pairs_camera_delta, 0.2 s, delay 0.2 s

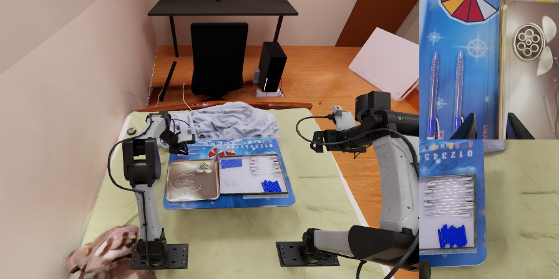R 404 20 620, 2 20 98, 100 1 -3, 98. L -117 57 901, 52 53 67, 10 74 -66, 24. Camera 804, -2 -65 -76

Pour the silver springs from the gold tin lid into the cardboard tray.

L: position x=+26 y=+19 z=+4 rotation rx=+2.2 ry=+16.6 rz=-10.8 grip=+1
